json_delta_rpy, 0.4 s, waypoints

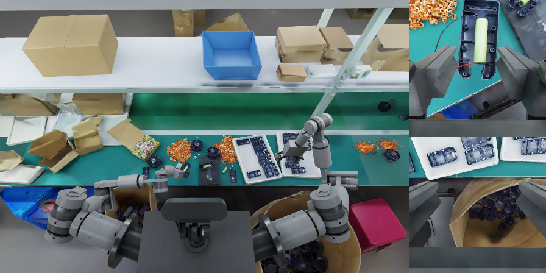R 407 -469 296, 2 2 -100, -2 -100 -2, 74. L 434 121 113, 41 -20 -89, -45 -89 -1, 43. Camera -162 -30 1439, 54 1 -84, 0 -100 -1

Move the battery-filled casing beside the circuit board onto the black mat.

{"right": {"position": {"x": 1.0, "y": -2.0, "z": 1.0}}, "left": {"position": {"x": -9.4, "y": -47.0, "z": -29.4}, "rotation": {"roll": 1.7, "pitch": 2.6, "yaw": -16.3}, "grip": 0.52}}
